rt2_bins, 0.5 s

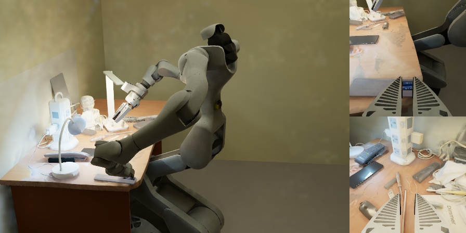R 316 -55 90, 42 57 -71, 80 -60 0, 36. L -49 359 31, 21 -72 -66, -96 -28 -1, 26. Base. Camera -890 1517 818, 44 -83 -34, -88 -47 0

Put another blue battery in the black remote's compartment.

0 128 128 128 128 128 128 178 129 130 137 130 128 127 201 128 128 128
